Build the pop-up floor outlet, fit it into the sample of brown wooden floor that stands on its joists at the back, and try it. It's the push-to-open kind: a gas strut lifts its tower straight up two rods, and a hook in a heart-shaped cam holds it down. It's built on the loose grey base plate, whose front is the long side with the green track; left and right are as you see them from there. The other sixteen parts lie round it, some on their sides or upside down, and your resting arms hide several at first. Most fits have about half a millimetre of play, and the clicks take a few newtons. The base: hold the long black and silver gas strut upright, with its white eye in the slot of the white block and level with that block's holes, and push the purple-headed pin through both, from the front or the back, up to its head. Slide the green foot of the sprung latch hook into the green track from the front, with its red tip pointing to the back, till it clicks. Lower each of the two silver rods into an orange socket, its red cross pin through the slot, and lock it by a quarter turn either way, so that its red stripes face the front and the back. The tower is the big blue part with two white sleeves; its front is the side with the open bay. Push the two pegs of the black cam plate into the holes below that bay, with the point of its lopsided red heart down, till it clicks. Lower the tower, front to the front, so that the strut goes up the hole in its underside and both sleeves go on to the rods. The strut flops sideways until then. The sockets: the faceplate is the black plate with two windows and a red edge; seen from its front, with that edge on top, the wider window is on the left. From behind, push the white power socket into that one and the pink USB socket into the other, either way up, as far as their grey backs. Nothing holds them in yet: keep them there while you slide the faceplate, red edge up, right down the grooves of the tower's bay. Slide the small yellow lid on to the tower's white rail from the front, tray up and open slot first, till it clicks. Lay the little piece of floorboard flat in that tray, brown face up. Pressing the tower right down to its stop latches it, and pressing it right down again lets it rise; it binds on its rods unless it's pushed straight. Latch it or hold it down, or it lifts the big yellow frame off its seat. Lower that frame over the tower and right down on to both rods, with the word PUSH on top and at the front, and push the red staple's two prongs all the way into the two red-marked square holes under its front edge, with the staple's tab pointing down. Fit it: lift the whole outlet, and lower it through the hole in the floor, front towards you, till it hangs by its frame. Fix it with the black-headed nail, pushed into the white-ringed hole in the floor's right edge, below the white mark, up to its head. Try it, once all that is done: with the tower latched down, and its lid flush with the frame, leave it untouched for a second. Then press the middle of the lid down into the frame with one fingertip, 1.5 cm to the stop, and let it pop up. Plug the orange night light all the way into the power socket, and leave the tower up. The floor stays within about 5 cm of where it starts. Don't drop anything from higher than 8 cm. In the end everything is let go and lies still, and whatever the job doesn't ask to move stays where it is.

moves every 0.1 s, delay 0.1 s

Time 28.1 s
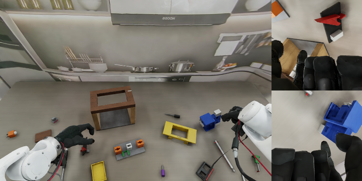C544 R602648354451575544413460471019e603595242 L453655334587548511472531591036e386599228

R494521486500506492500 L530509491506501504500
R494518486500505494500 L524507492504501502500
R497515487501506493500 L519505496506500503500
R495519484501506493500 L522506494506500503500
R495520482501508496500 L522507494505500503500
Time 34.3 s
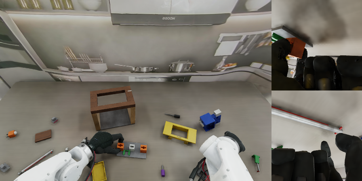C544 R597668337485583554401488491019e566621228 L481670333581557485514506599023e400609243

L501500509501509500490
L503500508500511500490
L502499508500508501490
L501499506500504501490
L501500503
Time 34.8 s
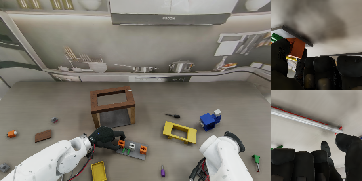C544 R597668337485583554401488491019e566621228 L482670336578557474528506596023e402608250

hold
hold
hold
hold
L500500500500501500518
L500500500500500500518
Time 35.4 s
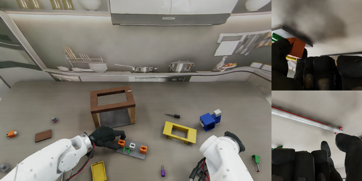C544 R597668337485583554401488491019e566621228 L482670336578557473528506596026e402608251

L500500500500500500511
hold
hold
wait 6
R500505501499501504500
R500510502499501507500
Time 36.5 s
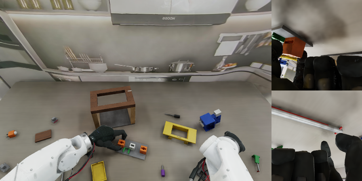C544 R597669337483583553401485492019e565621228 L482670337578557473529506596036e402608251

R501507502499500505500e486503505
R501506501499500503500e481504504
R500507500500501503500
R501507500
R501506501500501501500
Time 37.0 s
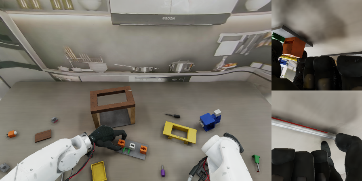C544 R597672338479582553402480492019e560622230 L482670337578557473529506596036e402608251

R500506501e484502504
R500506500e481502504
R499506499
R499505499
R498505498
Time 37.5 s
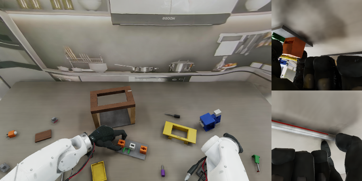C544 R597673338479582554402480493019e556622231 L482670337578557473529506596036e402608251

R498505498
R498505498
R498505498
R498505498
R498505498
R498505498
R498505498
R498505498
R498505498
R498505498
R498503498499499501493
R498501498499499501493
R499501498499500501491
R499501499499500500493e495500501
R500500500500500500495e495500501
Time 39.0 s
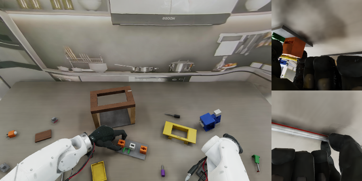C544 R597673338479583552402480492006e556622231 L482670337578557473529506596036e402608251

hold
hold
R500500500500500500514
R500500500500500500496
R500500500500500500494
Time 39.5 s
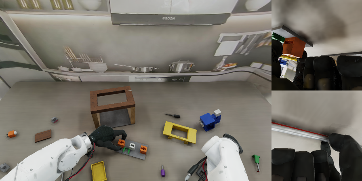C544 R597673338478582553403479492006e555622231 L482670337578557473529506596036e402608251

hold
hold
L499491501
L497483501
L495478503
L494478503
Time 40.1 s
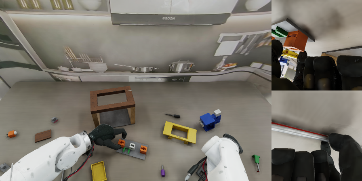C544 R597673338478582553403479492006e555622231 L481665337578557473529506596036e400607250

L496486502
L497495502
hold
hold
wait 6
R500488500500500500490 L501495498496496498485
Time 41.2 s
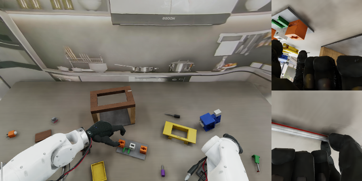C544 R597673338478582553403479492006e555622229 L480662337578557473529506596036e398606249

R499476499 L502491496491493495485
R496472492506495504496 L504489492490493494495
R491476484511490508496e493501463 L504490492490493494500
R493483476512490508496e489500457 L505491490489493494500
R490487475513491509496 L505491490489493494500
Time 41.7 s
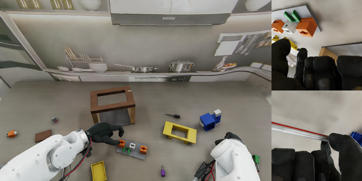C544 R592663333463572559407470478006e554622220 L482657335587544475516522596022e396606245

R487489476512491510496 L506492487490493494500
R483490477511492511496 L507494486490493494500
R479490479511493511496 L508496484489493494500
R475492480511493512496 L508495484489493494500
R472493482509493513496 L508496483490493495500
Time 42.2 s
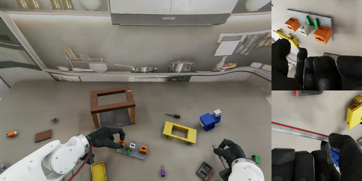C544 R581657323440547565420459456006e548620203 L485654328594529481506540592022e395607239

R472493483508494514496 L508496483490493495500
R482495489505497509496 L506498487494496496500
R481497489504498509496 L506498488494496496500
R472494489507497513496 L507498487492494495500
R478497490504498509496 L508497489494496496500
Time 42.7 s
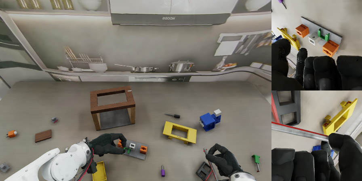C544 R567654317427523564435448444006e541616195 L487653321597519488500554584022e395608233

R478497490503498510496e495494488 L508498488494496496500
R469493490505498515496e494492486 L508497487492494495500
R475498492503498511496 L508498488493495496500
R475498493502499511496 L508498488493495495500
R469496492502500516496 L508498487492494494500
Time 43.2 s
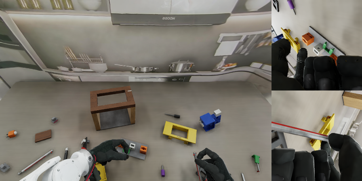C544 R556652313423504564447440440006e537613190 L490653316599512494497563577022e397609228

R475498493501499512496e498494490 L507499490494496496500
R476498495500500512496e502494490 L507500490493495496500
R470498494500501516496 L507500488491493494500
R465497494499502519496 L509501485490493493500
R468499495497502519496e495493492 L508502486489492494500
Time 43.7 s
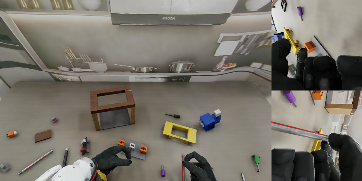C544 R542650310427482566465428440006e533610187 L493654310600503504495575566022e400611222

R472500498495503518496e501495493 L507503489489492494500
R473502499494503517496 L507504490490492493500
R477501503493504517496 L505507493490492493500
R480502506492505517496e500501501 L505508493489492494500
R485502508493505515496e508504502 L509509494491494495500
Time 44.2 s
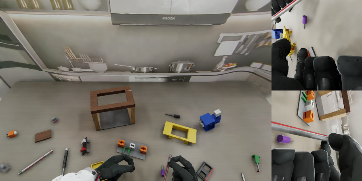C544 R531651311442468575486413452006e528608186 L495657305598494519496587549022e405613215

R487504507493502511496 L513507494494496496500
R491503507494502509496 L513506494496496497500
R495500505497502505496 L509503496497498498500
R496500504498501504496e513504500 L509502496
R496501504497501505496e517505500 L509501498
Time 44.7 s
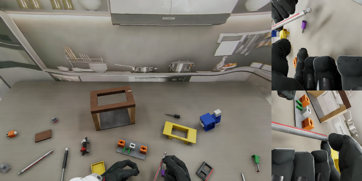C544 R527653313451467581497408461006e528609188 L500659303597492524497590542022e410615212

R494502504496500504496 L510500498
R494501504497501505496 L509500498
R495501505497502505496 L509500498
R496502504497502505496e508504502 L508501498
R498500503498501503496e514504500 L506500500
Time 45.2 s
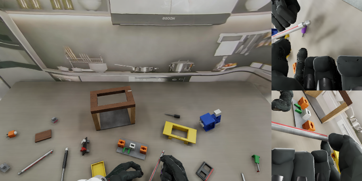C544 R526654315457468584505406467006e531611189 L503660302597492524497591542022e412616212

R497500501 L503499501
R497499501 L502499501
R498498501
R498499500
hold
hold
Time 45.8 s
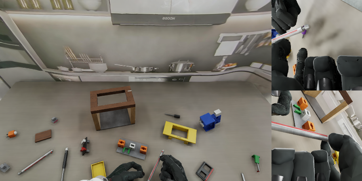C544 R525654315456469584505405468006e534612189 L504660302597492524497590542022e413616212

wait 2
L507501498
L512501496
L511500496
L508500497
L508501497
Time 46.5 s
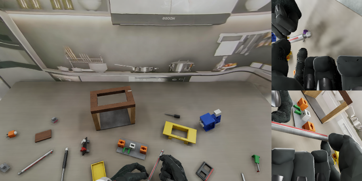C544 R525654315456469584505405468006e534612189 L508660301597492524497590543022e415617212

L509501497
L508501498
L507501498
L507501498
L507501498
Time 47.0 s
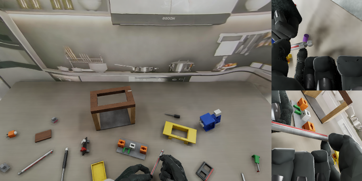C544 R525654315456469584505405468006e534612189 L512661300597492524497590543022e417618212

L504501499
hold
hold
hold
L500500500500500500478
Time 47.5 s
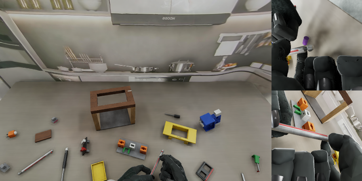C544 R525654315456469584505405468006e534612189 L513661299597492524497590543022e418618212

L500500500500500500478
hold
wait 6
R501500500500500500514
R501500500500500500513
R500500500500500500508
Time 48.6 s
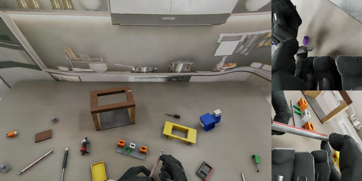C544 R525654315456469584505405468014e534611188 L513661299597492524497590543006e418618212

hold
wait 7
R506501497
R511502494
R513504493
R507503496
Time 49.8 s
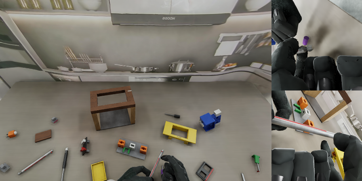C544 R528655314456469584505406468015e535611188 L513661299597492524497590543006e418618212

R506502497e512500496
R506502496e513500496
R506503495
R505502496
R507502496
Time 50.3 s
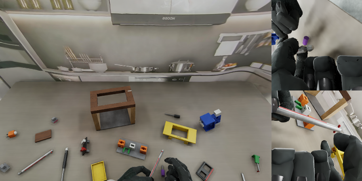C544 R531655312456469584505406468015e539611186 L513661299597492524497590543006e418618212

R506501497
R504501498
hold
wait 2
L495497501506500505497
L490494502513500510497
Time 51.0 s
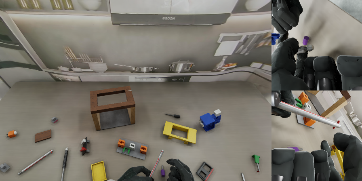C544 R532656311456469584505406468015e540611185 L512661300597494524494589546006e417618212

L488493501515501511497
L489494500515501511497
L489494500515500511497
L489494500515501510497
L489495500515501511497
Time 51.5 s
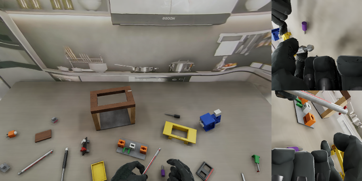C544 R532656311456469584505406468015e540611185 L506657301597507524479569569006e413616211

L488495501515500511497
L489494500515501510497
L489495501515501511497
L489495502515501511497
L489496503515501510497
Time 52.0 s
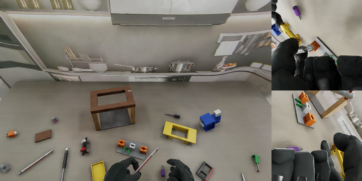C544 R532656311456469584505406468015e540611185 L501653303595519527468541585006e408614212

L489496505516502510497
L490496506516502510497
L490496506516502509497
L490496506516502509497
L489496506516502510497
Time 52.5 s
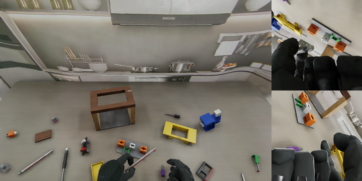C544 R532656311456469584505406468015e540611185 L496650306592526531466508594006e405613214

L490496507517502510497
L490496507517502510497
L490496507516503510497
L489495508516503509497
L489495509516503509497
